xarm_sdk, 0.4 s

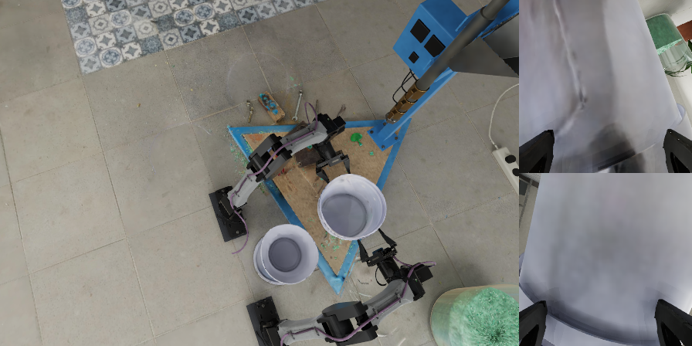R 422 -43 186, -6 98 -18, -90 -13 -40, 73. L 413 178 179, 16 -91 -39, 92 0 39, 72. Camera 42 10 1262, 10 26 -96, 94 -35 0
right.set_servo_cartesian([422.2, -43.3, 186.4, -114.1, 63.7, -18.3])
right.set_gripper_position(688)
left.set_servo_cartesian([412.9, 177.8, 178.6, 134.8, 56.5, 49.9])
left.set_gripper_position(686)

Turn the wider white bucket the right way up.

right.set_servo_cartesian([406.6, -32.2, 160.4, -141.9, 77.9, -45.4])
right.set_gripper_position(678)
left.set_servo_cartesian([395.1, 151.5, 167.7, 163.4, 65.4, 76.4])
left.set_gripper_position(680)
